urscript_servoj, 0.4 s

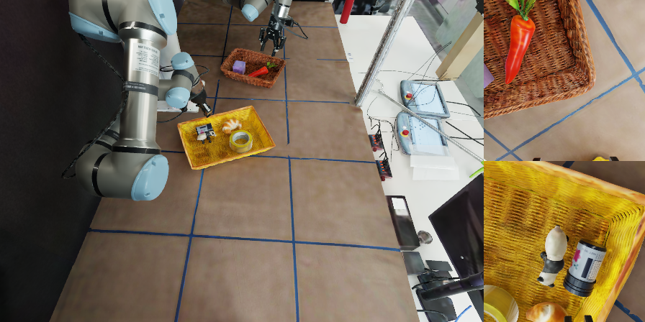R joints 7 -101 138 -74 86 225, 205 -276 147, 16 14 -98, -65 76 1, 15. L joints -47 -135 -94 -86 -142 -113, 478 82 236, -24 -29 -93, 79 -61 -1, 66. Camera 425 -1136 1004, -4 57 -82, 100 6 -1
servoj([0.1216, -1.7543, 2.4038, -1.2993, 1.4974, 3.9207]) # right
rq_move(211) # right
servoj([-0.8195, -2.3613, -1.6462, -1.5078, -2.4810, -1.9743]) # left
rq_move(62) # left

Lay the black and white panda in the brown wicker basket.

servoj([-0.1524, -2.0344, 2.3526, -1.0045, 1.1646, 4.2849]) # right
rq_move(115) # right
servoj([-0.8195, -2.3621, -1.6464, -1.5078, -2.4809, -1.9743]) # left
